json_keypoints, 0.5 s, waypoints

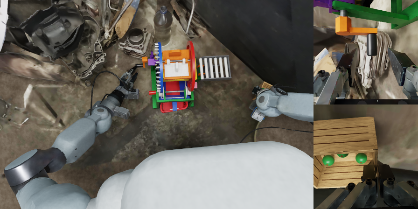R 385 -466 49, 41 -28 -87, 56 83 0, 3. L 511 106 105, 79 -53 -32, -37 0 -93, 42. Camera 104 48 1194, 22 -2 -98, -9 -100 0
{"right": {"points": [335.3, -432.2, 153.1, 378.0, -475.8, 49.1, 391.2, -456.3, 49.0]}, "left": {"points": [415.8, 169.2, 142.8, 499.1, 106.2, 76.1, 522.2, 106.3, 133.9]}}

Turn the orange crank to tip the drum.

{"right": {"points": [335.3, -432.1, 153.0, 379.0, -474.3, 49.0, 390.2, -457.8, 49.0]}, "left": {"points": [435.1, 159.7, 135.4, 518.5, 97.0, 68.4, 541.7, 97.1, 126.3]}}
